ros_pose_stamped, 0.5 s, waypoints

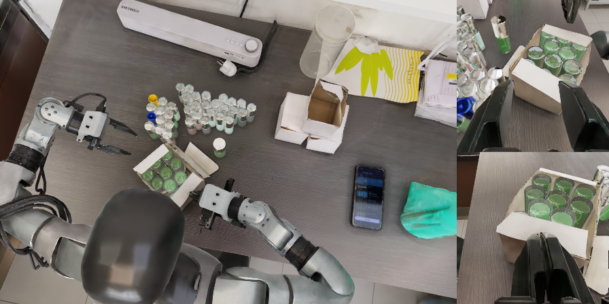R 160 -2 112, 10 90 -43, 99 -12 -1, 0. L 235 163 156, -6 -88 -47, -100 7 1, 38. Camera 81 -98 975, 22 5 -97, 23 -97 0
right_pose: {position: {x: 0.1605, y: -0.0018, z: 0.1118}, orientation: {x: -0.635, y: -0.560, z: -0.396, w: 0.356}}
right_gripper: {position: 0.0000}
left_pose: {position: {x: 0.2350, y: 0.1632, z: 0.1558}, orientation: {x: 0.586, y: -0.625, z: 0.350, w: 0.378}}
left_gripper: {position: 0.0384}

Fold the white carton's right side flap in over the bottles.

right_pose: {position: {x: 0.1412, y: -0.0341, z: 0.1529}, orientation: {x: -0.626, y: -0.558, z: -0.406, w: 0.364}}
right_gripper: {position: 0.0400}
left_pose: {position: {x: 0.2350, y: 0.1630, z: 0.1558}, orientation: {x: 0.585, y: -0.626, z: 0.350, w: 0.379}}
left_gripper: {position: 0.0400}
